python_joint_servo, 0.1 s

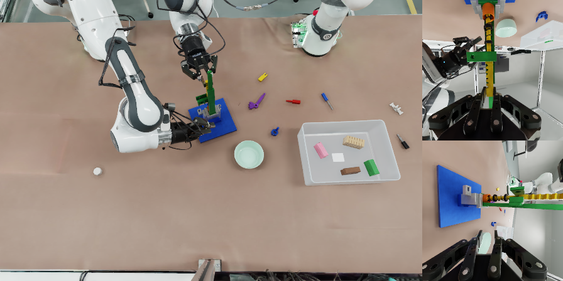R joints 47 41 -20 -95 85 108 137, 494 12 144, -32 81 -49, -24 43 87, 30. L joints -78 33 -3 -104 84 83 44, 384 10 292, 94 34 -1, -34 94 0, 17. Camera 871 50 1022, -35 -4 -94, 0 100 -4
right.servo_j([0.813, 0.722, -0.347, -1.650, 1.485, 1.882, 2.384])
right.gripper.move(0.030)
left.servo_j([-1.354, 0.569, -0.057, -1.817, 1.470, 1.444, 0.761])
left.gripper.move(0.017)

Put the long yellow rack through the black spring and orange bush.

left.servo_j([-1.356, 0.575, -0.056, -1.834, 1.483, 1.451, 0.741])
left.gripper.move(0.000)
